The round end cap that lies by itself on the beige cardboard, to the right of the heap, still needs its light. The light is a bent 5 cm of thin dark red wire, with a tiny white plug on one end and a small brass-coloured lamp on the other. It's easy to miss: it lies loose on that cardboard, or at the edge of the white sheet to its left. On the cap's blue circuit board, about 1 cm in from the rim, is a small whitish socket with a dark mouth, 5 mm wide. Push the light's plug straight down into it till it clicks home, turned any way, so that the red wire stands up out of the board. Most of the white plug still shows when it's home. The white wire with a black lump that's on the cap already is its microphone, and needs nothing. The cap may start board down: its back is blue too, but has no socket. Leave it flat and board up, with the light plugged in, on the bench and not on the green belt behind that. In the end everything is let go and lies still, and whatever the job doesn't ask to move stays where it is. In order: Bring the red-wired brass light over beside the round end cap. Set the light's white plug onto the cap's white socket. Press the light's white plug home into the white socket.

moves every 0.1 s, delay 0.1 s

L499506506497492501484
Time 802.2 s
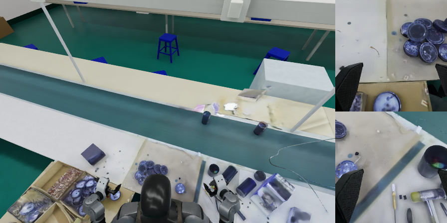C549 R556733320467560573592505538083e558725253 L421733320532558575592497462082e421730255

L499512513495484502484
L498532531491477503471
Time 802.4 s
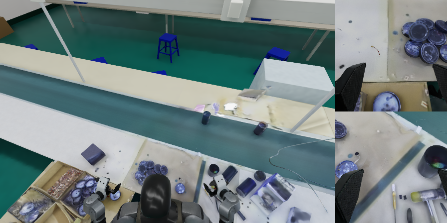C549 R556733320467560573592505538083e558725253 L421735322527560576595497469068e421731258

L497549545488473503479
L498563551486472502487
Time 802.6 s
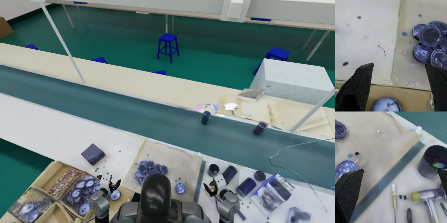C549 R556733320467560573592505538083e558725253 L418741330510562577599500487048e420734264

L507569549484475499500e511518543
L509564541486477498500
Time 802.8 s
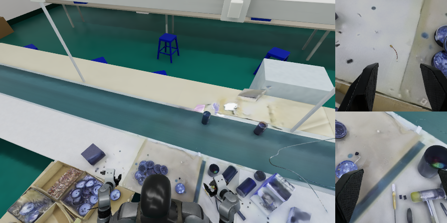C549 R556733320467560573592505538083e558725253 L417752339498569573600500503046e422737272

L509560534487479498500
L503542517491484500500
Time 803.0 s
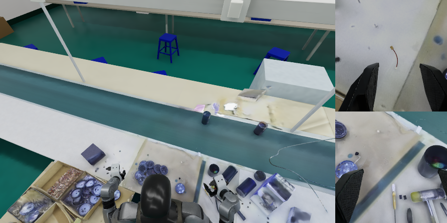C549 R556733320467560573592505538083e558725253 L420763345492575566599497516045e426741279

L498526510494488502500
L498510504498494502500
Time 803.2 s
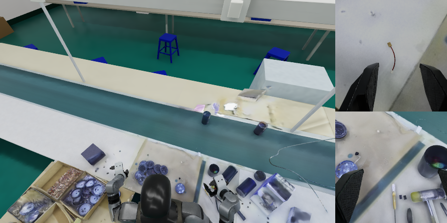C549 R556733320467560573592505538083e558725253 L419770346486578561597498524045e429743281

L500501505
L501496505
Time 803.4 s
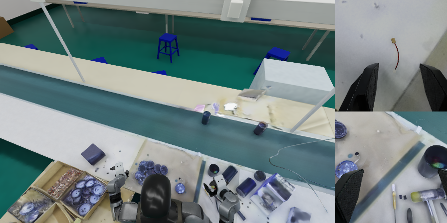C549 R556733320467560573592505538083e558725253 L419771346484579559596499527045e430744282

L502495505
L502495505
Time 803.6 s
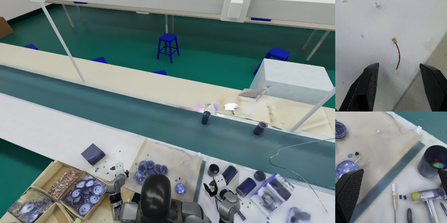C549 R556733320467560573592505538083e558725253 L419771346484579559596500527045e430744282

L502495505
L502496503
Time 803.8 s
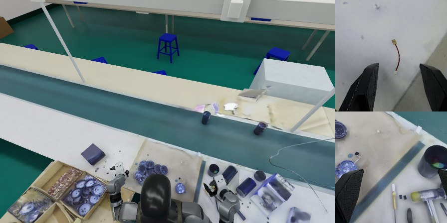C549 R556733320467560573592505538083e558725253 L419771347484578560596499527045e430744282

L501497502
L501498502
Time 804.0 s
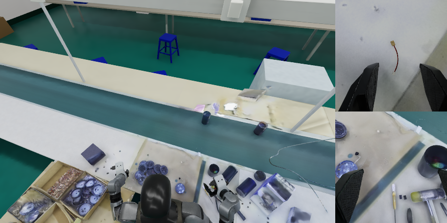C549 R556733320467560573592505538083e558725253 L419770347484578561596500526045e430744282

hold
hold
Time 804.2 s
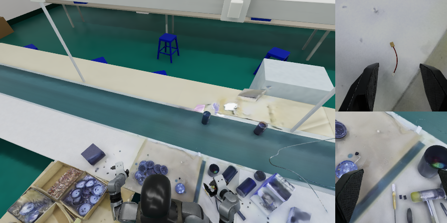C549 R556733320467560573592505538083e558725253 L419770348484578561597500526045e430744282

hold
hold
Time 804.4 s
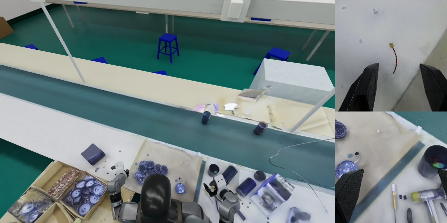C549 R556733320467560573592505538083e558725253 L419770348484578561597500526045e430744282

L498506500500499500467
L496512501500499500467
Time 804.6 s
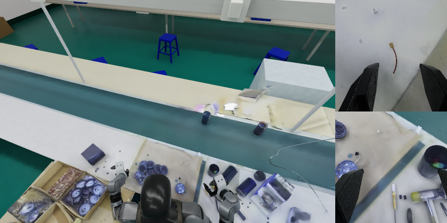C549 R556733320467560573592505538083e558725253 L419770348483577561596500526033e430744282

L496514501499499500480
L497511501
